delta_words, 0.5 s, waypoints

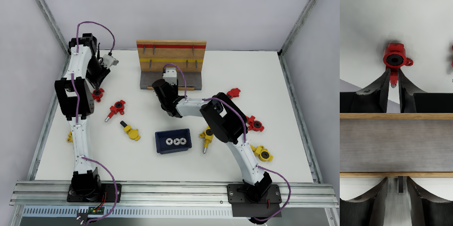R -1 913 652, 3 42 91, 100 -4 -2, 30. L -343 880 645, 6 100 6, 77 -1 -64, 14. Camera 938, 0 87 50, 100 0 0

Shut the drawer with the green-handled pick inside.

R right 4 up 33 near 30 tipnear 8 tipleft 1 open 1 L right 0 close 1
